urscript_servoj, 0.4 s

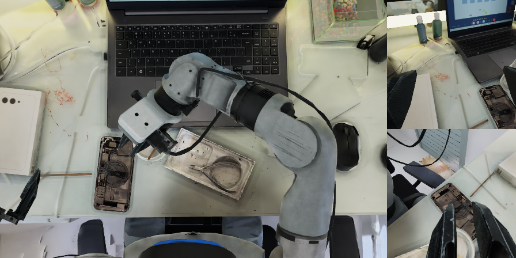R joints -112 -27 107 20 88 -16 70, 194 105 153, -62 61 -50, 71 71 -1, 15. L joints 15 46 93 -44 -38 81 -79, 166 283 188, 89 -37 -28, -37 -93 4, 82. Camera 161 6 862, 9 -1 -100, 0 -100 1
servoj([-1.9595, -0.4687, 1.8693, 0.3528, 1.5423, -0.2731, 1.2224]) # right
rq_move(208) # right
servoj([0.2539, 0.8007, 1.6214, -0.7625, -0.6563, 1.4201, -1.3739]) # left
rq_move(0) # left

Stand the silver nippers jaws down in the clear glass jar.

servoj([-2.0119, -0.5306, 1.8385, 0.4677, 1.5967, -0.2207, 1.4257]) # right
rq_move(205) # right
